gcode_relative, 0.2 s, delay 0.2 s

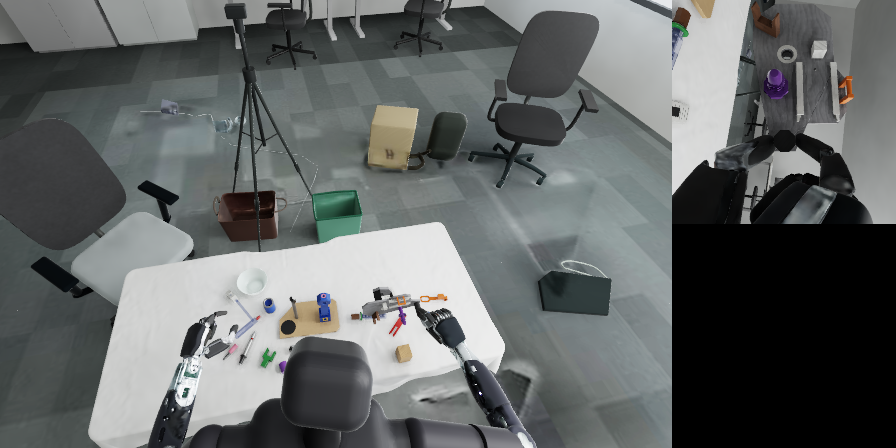R 357 -311 216, 82 56 -6, -2 14 99, 18, tips 17 21 127, 21 69 146, 6 38 86, -11 34 83, -29 33 81. L 346 271 243, 71 -59 -38, 70 54 47, 38, tips -35 5 128, -35 74 145, -11 34 84, 6 36 82, 22 39 80. Camera -67 -34 1186, 63 -3 -78, -5 -100 0

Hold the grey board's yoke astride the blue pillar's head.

T1 G91 G1 X0.0 Y0.0 Z0.0 A0.0 B0.0 C0.0 S0.0
T2 G91 G1 X-5.3 Y-11.4 Z-8.5 A5.7 B-2.4 C-2.2 S34.0
